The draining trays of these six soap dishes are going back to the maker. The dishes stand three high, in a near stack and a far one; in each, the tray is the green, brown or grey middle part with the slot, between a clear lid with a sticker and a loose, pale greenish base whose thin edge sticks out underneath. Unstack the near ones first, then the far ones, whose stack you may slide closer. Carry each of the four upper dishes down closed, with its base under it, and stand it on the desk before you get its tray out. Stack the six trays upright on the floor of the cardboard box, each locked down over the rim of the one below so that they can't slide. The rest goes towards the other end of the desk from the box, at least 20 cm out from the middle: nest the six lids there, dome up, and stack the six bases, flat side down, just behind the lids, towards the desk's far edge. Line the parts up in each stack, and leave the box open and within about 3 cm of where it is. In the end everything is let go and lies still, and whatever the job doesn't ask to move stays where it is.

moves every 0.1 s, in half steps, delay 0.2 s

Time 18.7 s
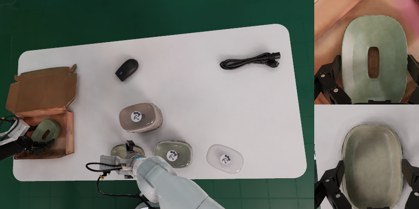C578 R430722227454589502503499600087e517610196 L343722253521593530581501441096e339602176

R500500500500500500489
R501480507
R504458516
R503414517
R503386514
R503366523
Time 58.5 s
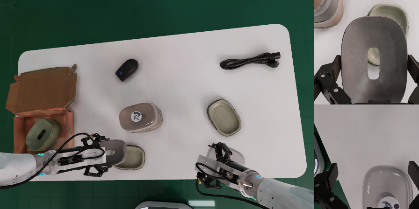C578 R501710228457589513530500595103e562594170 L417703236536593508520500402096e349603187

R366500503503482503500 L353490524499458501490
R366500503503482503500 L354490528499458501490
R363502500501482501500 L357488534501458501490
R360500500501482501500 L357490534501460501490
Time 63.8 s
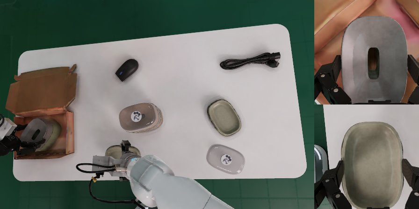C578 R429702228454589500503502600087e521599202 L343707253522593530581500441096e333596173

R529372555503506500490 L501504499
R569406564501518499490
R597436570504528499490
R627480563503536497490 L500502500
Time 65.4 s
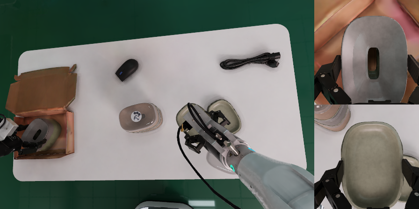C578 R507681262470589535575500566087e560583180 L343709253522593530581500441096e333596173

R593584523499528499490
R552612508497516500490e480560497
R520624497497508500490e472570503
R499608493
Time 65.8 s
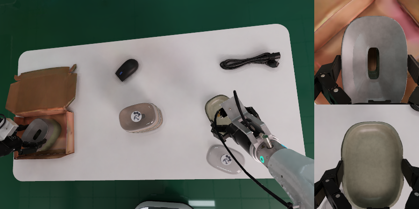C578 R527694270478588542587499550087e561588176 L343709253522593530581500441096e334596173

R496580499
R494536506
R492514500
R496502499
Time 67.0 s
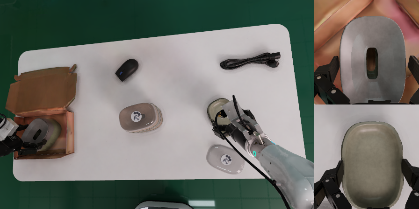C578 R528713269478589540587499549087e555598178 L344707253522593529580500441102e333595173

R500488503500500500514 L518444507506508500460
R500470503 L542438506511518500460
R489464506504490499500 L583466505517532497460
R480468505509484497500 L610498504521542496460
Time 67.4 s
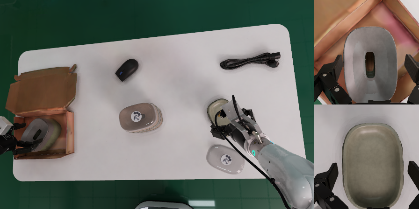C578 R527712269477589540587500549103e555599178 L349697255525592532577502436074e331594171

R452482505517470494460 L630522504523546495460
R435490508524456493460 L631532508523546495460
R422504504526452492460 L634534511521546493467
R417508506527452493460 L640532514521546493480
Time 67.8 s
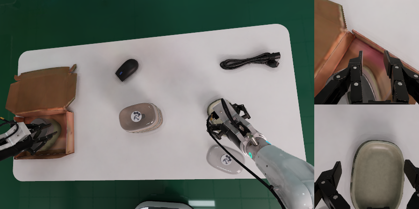C578 R517707272471584545574490566074e556599176 L372698257538585536551513415020e332598168

R405510506527448493460 L641530518521546493494
R408514506526450495460 L643530520521546490500
R407512508526450495466 L640526520520544489500
R402512506524452496479 L637522520518540490500
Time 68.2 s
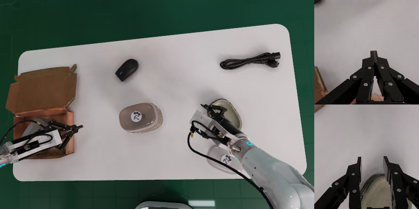C578 R501707275459576550543468585021e552605175 L398706260553578534520528406000e342607175

R404512505523452497494 L607514518514530492500
R405510506520454497500 L580506516510520493500
R424504508514468500500 L541498513504508496500
R436496512511478503500 L520492509
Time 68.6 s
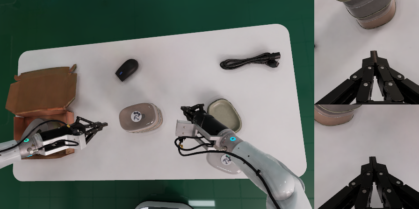C578 R486710276446571546509451587000e543611180 L418711262563572529499538407000e355612185

R467498507506490500500 L501494504
R482496504 L497496503
R493496501 L500496503
R504504496 L499498504
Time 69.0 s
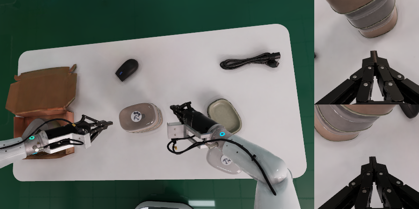C578 R478709278441568544502446584000e536612185 L420710263564571528499538407000e358612187

R503502497 L497498503
R503502497
R503502497
hold
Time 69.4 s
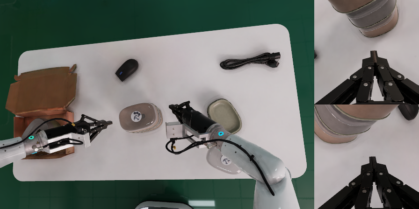C578 R478709278442568544501447585000e536612185 L420710263564571528499538408000e358612188

hold
R483514508501502499500 L511514517503498506500
R464526518501502496500 L525526534506498509500
R443538522503502494500 L539538543508498511500
R438540528506504494500 L543544547510496513500
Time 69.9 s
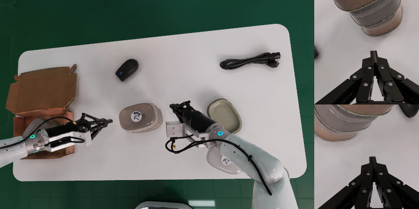C578 R477712279444569545501446584000e534614185 L421712267562573531499540408000e360613188

R438532514504504496500 L548536537508498509500
R443528494 L549530519504500504500
R465514481 L538518499
R486508474 L528508483
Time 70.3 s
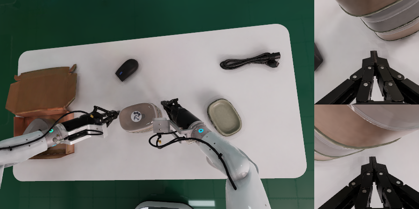C578 R466719283447570548501444583000e528617185 L429719275556575536499544410000e366616189

R507504470497498500500 L517508469497502500500
R520506469494498500500 L507512468493502501500
R527502462491498503500 L517506463492502500500
R530500454490498504500 L529502458490502499500
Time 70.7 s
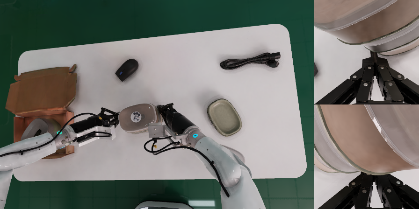C578 R466720278447570547501445584000e531619182 L433720271556575535499542409000e367618187

R537502444487498504500 L533504448489504500500
R540502441486498503500 L533506442487504498500
R543502438484498504500 L537504441486504497500
R543500435486498506500 L537506438484504498500
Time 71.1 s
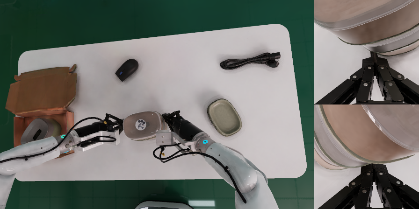C578 R472720267444573540501452588000e537617179 L440720262558577528499535406000e365618186

R546502435486500506500 L539504440486504497500
R546502435484498504500 L539502442486504497500
R540502444486498506500 L536504445487502498500
R536498454487500504500 L534502449490502499500
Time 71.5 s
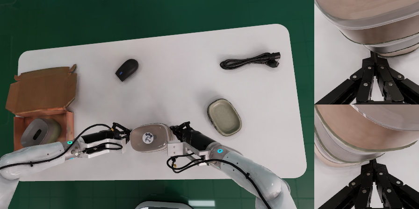C578 R480720254441574531501462592000e543615176 L447720251560578519499525403000e365619185

R526496466491500503500 L527502459492504497500
R521496473494500503500 L517506469493502499500
R530490493 L494496486
R540482506 L476486496e477484503
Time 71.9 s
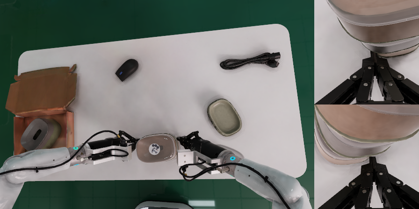C578 R485720246439575526501468595000e545613176 L452720244561578514499518402000e364619185

R544464522 L453482504e466478503
R542452526 L446480511
R527418524 L439482501499500504540
R511388523 L436484492496500507540
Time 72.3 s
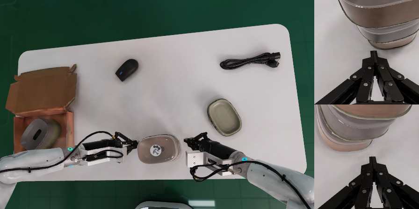C578 R494716246438575525501469595000e548609177 L446717243561578513498518402000e360616185

R511370517 L408480484491498511540
R520366514 L384476476489498514540
R499370504499496493540 L364474476489498517540
R482380493494492491540 L363472478489498517540
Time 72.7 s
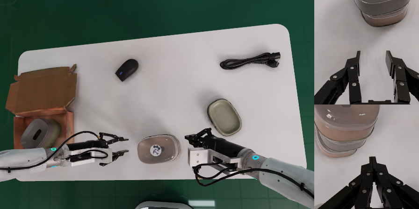C578 R493692249438574525502470595000e556599176 L429713239556582508498512401052e353610184

R437418473486482483540 L369474478489498517535
R404454457476478476540 L374476478489498517522
R375482452475470477540 L407482482493498513510
R372500458476470479540 L432488488494498508500
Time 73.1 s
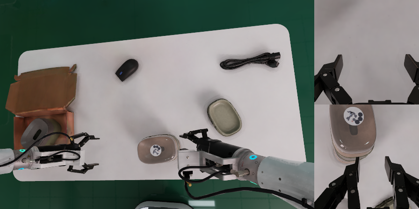C578 R485679240446584508493486599052e554589183 L404708234547588501497503400101e345602184

R410524477483480486536 L466496491
R442532495493488496522e435492545 L487498498
R480526500497496497510e474494517
R490502504
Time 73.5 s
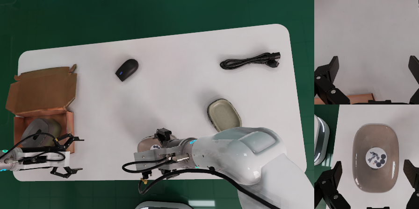C578 R468683234455589491479500598101e539585199 L396706232543590500498500400103e343598184

R493494507
R496496504
R496496504
R497496503
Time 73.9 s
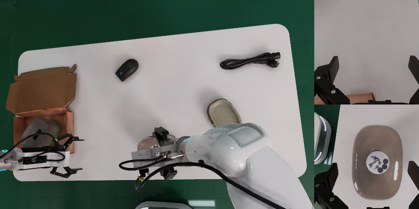C578 R467684235456589490479500598103e536585201 L396706232543590499498500400103e343598184

hold
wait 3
R493496507500508500500
R486494514500516500500
R490496510501510501500
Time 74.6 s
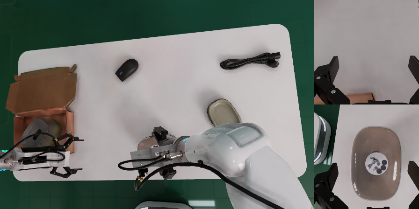C578 R466683235455589491481500598103e537585201 L396706232543590499498500400103e343598184

hold
R503504497
R501502496
R500502497
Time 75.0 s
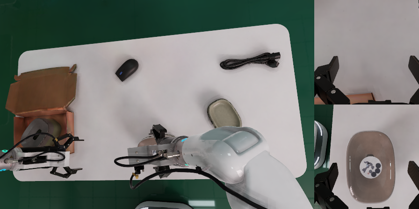C578 R465682237454589494486499599103e538585200 L396706232543590499498500400103e343598184

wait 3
R501518496
R500536492
R500544492
R500544494
R500536500
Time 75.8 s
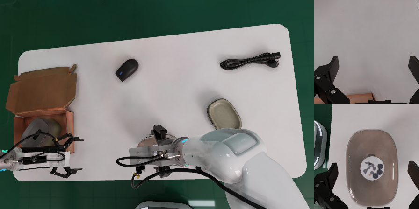C578 R465688236454589494486499599103e537587199 L396706232543590499498500400103e343598184

R499528499
R499524499
R497524497
R500524497
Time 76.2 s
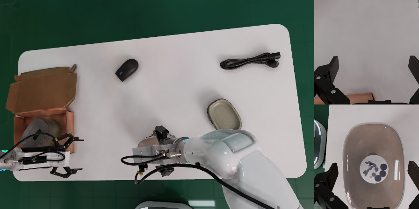C578 R465694237454589494486499599103e536591199 L396706232543590499498500400103e343598184

R499522499
R499522499
R497522497
R499520499
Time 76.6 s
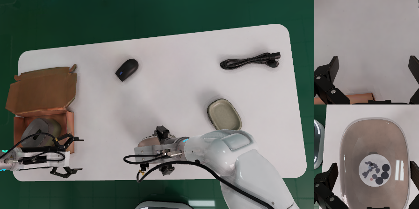C578 R465698237454589494486499599103e535593199 L396706232543590499498500400103e343598184

R500518500
R499512501
R499506499
R497502500500500500484
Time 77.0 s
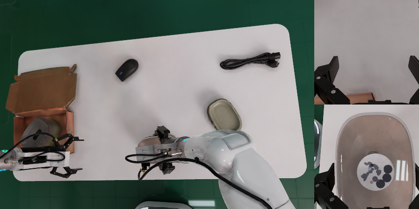C578 R465701237454589494486499599103e534594199 L396706232543590499498500400103e343598184

R500500500500500500484
R500500500500500500488
R500500500500500500488
R500500500500500500488
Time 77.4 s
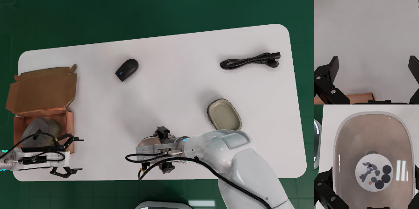C578 R465701237454589494486499599099e534594199 L396706232543590499498500400103e343598184

hold
R500486503
R500472506
R483462503
R466462497500502500490
R435454485500506500490
R411446481503508500490
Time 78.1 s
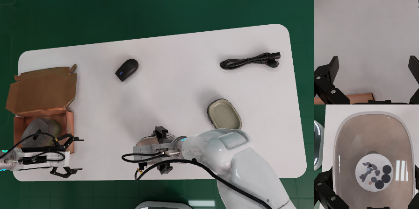C578 R462696236454589494488501599099e534592200 L396706232543590499498500400103e343598184

R391436475504506501490
R387434471504506501490
R387450479504506501490
R390468488504504501490
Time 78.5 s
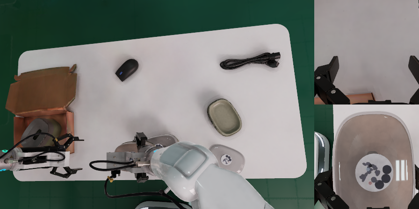C578 R443686230455589497497502600099e530589202 L396706232543590499498500400103e343598184

R417520484504502501490
R437560475504500501490
R471608459
R483624452
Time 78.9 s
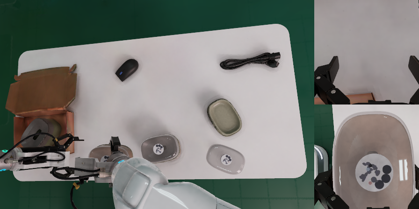C578 R427688229455589502502499600099e522592204 L396706232543590499498500400103e343598184

R495630463
R499624479
R496592496
R496566504
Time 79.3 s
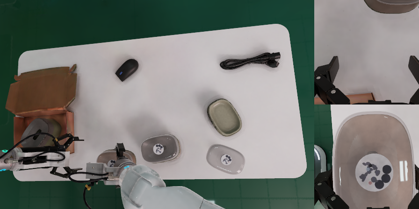C578 R426712224454589502500498600099e519605200 L396706232543590499498500400103e343598184

R491528506
R492506500
R493496499
R494498500
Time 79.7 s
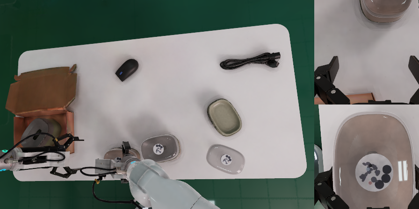C578 R426721224455589501501499600099e516610197 L396706232543590499498500400103e343598184

R496498501
R496498501
hold
hold
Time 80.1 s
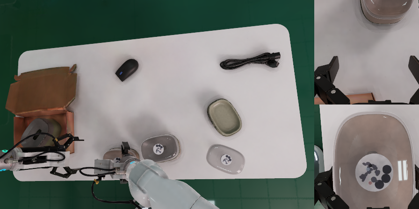C578 R425721224454589501501499600099e515610197 L396706232543590499498500400103e343598184

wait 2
R500508497
R499516496
R501524496
R501526499
R500516500497500500514
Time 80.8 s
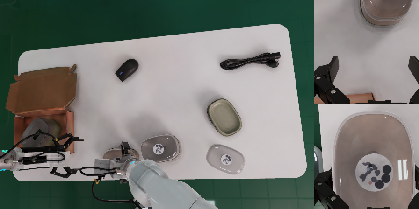C578 R425723225454589501501499600099e515611196 L396706232543590499498500400103e343598184

R499506501497500500505
R500490503
R501478504
R503466506
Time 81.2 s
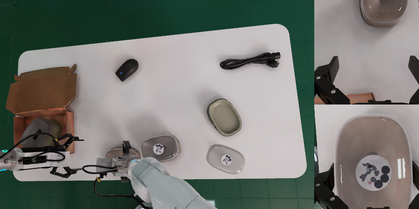C578 R425725225454589500501500600103e514611196 L396706232543590499498500400103e343598184

R506462506
R507466504
R507472501
R507486501501500499477
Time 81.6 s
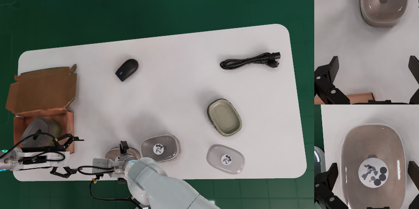C578 R424718225454589500501501600103e515609198 L396706232543590499498500400103e343598184

R507496501501500499477
R508500503501500499483
R507500504501500499489e504488507
R507482510501500499489e506476514
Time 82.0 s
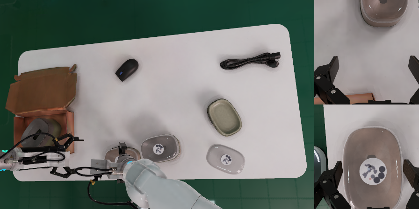C578 R424716225454589501501500600092e516607199 L396706232543590499498500400103e343598184

R506460517500500500489
R504418516
R504388510
R510366530
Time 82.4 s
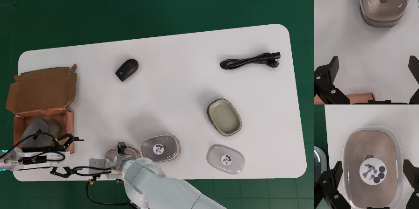C578 R425708225454589500502501600092e518601202 L396706232543590499498500400103e343598184

R519360554
R553384560504506499490
R586414553504510499490 Le494492500
R628468539501516496490 Le494492500
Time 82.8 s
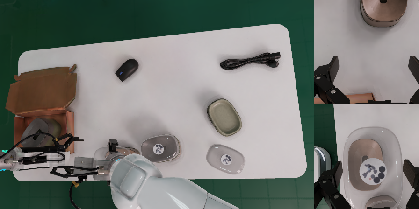C578 R427682231453588500502501600092e524588205 L396706232543590499498500400103e343598184

R647502535501518496490 L497498503
R658526524500518497490 L499500501
R657532514499520499490
R657534503497522500490
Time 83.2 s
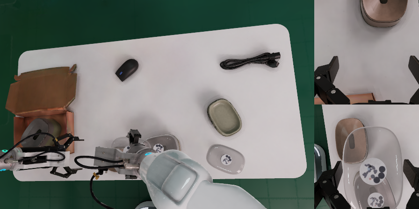C578 R451679238454589506510499599092e539583199 L396706232543590499498500400103e342597185

R656534493499520499490
R657534477497520497490 L521502496
R654532466497520497490 L541502490
R653538459497520500490 L582510478
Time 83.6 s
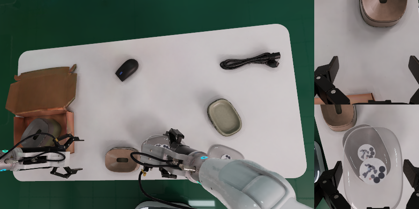C578 R480685238455589511522499598092e556585184 L397707232543590500499500400103e343598184

R653542456497520500490e557504401 L611516473
R635572471494520497490 L629518469501506499500
R608598481494516497490 L628518470501506499500
R557590495496510499490 L601516477
